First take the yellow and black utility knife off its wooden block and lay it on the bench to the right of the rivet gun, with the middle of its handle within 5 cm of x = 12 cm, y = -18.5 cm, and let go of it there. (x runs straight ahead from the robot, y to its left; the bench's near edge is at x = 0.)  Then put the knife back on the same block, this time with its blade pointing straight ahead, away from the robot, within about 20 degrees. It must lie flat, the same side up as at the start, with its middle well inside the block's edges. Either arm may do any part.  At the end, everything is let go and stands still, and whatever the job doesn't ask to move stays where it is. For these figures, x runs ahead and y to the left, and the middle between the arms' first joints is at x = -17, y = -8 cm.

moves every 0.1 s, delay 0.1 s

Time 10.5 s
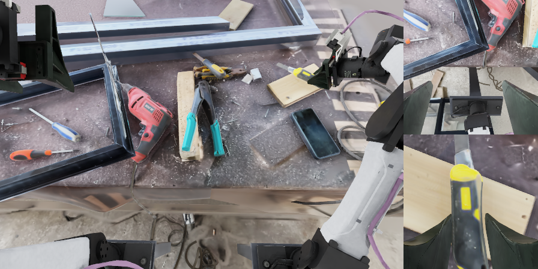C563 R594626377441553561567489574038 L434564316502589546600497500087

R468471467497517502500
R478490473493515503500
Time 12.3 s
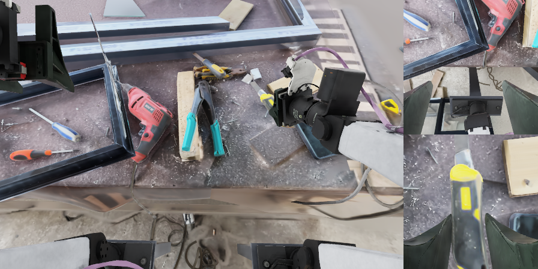C563 R553622334474557578594497534038 L434564316502589546600497500087

R495494481502521499500
R493496477502523499500
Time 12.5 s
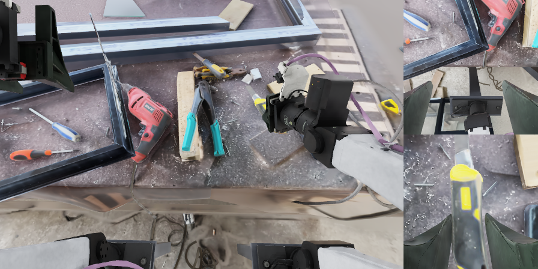C563 R550621331478558579596497529038 L434564316502589546600497500087

R487497471502524499500
R496496479502521499500
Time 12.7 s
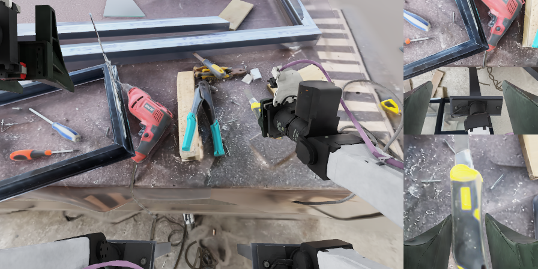C563 R543622325483558580597497523038 L434564316502589546600497500087

R500499479502523499500
R497504476502525499500
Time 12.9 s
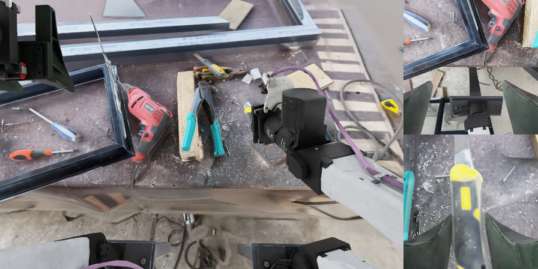C563 R541622323487558580598496519038 L434564316502589546600497500087

R491506471502525499500
R500502480504523499500
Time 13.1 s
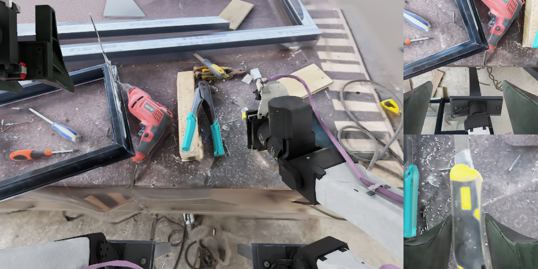C563 R535624316492561579599496513038 L434564316502589546600497500087

R508507487506523499500
R510513491506521499500
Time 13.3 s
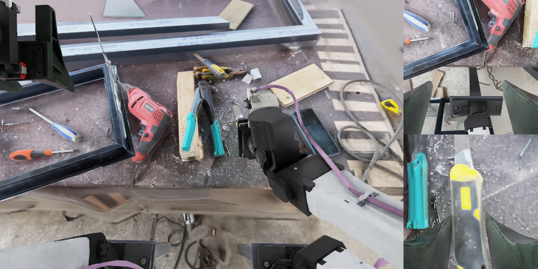C563 R534626313497560580600496506038 L434564316502589546600497500087

R508518490505518499500
R509518491504516498500
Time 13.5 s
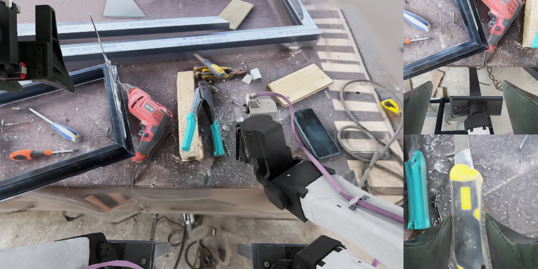C563 R532630311501560580600496502038 L434564316502589546600497500087

R510513494504514498500
R512510498505512498500
